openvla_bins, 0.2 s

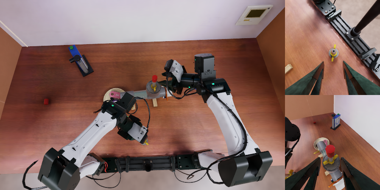R 87 -69 694, -81 -12 58, 37 -87 33, 41. L -20 186 757, 48 59 65, -56 78 -29, 42. Camera 903, -1 -35 -94

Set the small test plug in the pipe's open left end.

128 128 128 128 128 128 117 130 129 130 129 130 134 113
